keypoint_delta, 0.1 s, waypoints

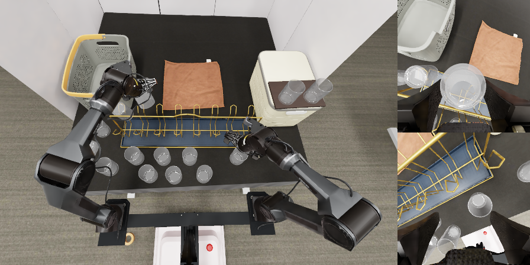R 195 685 243, -7 97 25, 88 18 -45, 97. L -209 595 438, -1 87 50, 94 -16 31, 65. Camera 850, 4 92 40, 100 -4 0

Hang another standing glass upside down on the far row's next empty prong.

R500514491521508510535487513 L494508514466511493483486505
